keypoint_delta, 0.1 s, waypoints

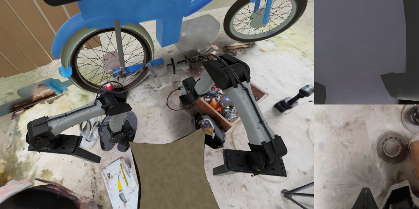R 144 824 502, -17 92 37, 91 0 41, 0. L -285 1020 279, 0 100 -1, 96 0 -29, 97. Camera 1042, -4 87 50, 100 4 0

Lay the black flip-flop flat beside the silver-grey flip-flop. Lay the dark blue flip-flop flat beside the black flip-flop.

R500500500499500499499501499 L504475497505501500497501502
